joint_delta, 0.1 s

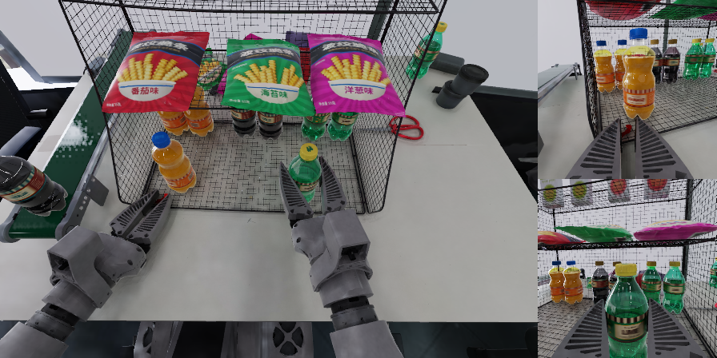R joints -107 1 5 -103 0 5 16, 588 -193 102, 98 19 -8, 19 -98 -1, 68. L joints 98 30 28 -98 -22 -5 11, 563 104 17, 92 -29 -25, -31 -95 0, 23. Camera 316 -129 494, 53 0 -85, 1 -100 0

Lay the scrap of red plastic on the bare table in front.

R500500500500500500500492 L495495503511504495501501
